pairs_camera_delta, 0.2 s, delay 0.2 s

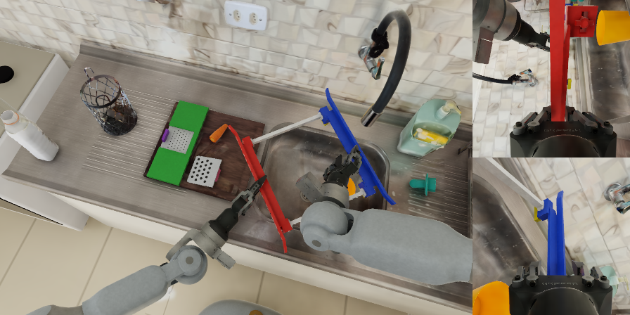R 309 -16 862, 44 -55 71, 53 -48 -70, 53. L 76 61 852, 67 -71 21, 4 32 95, 22. Camera 1025, 0 -41 -91

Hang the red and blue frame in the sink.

R: position x=+0 y=-3 z=+3 rotation rx=-0.3 ry=+0.7 rz=+0.1 grip=+1 | L: rotation rx=+0.0 ry=-0.1 rz=+0.0 grip=-22
